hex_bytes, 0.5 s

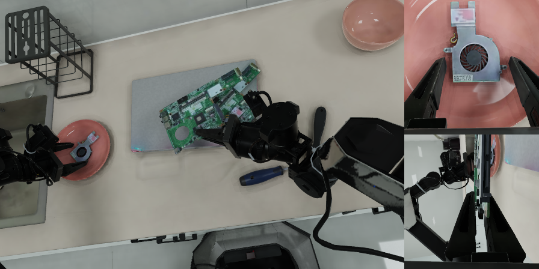R -107 586 212, -95 17 28, 16 98 -6, 5. L -468 692 216, 46 78 43, 71 -2 -71, 65. Camera 720, -17 93 34, 98 18 0

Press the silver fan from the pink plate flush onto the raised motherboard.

800800800800800800FFF7B27F28598207D97E0616
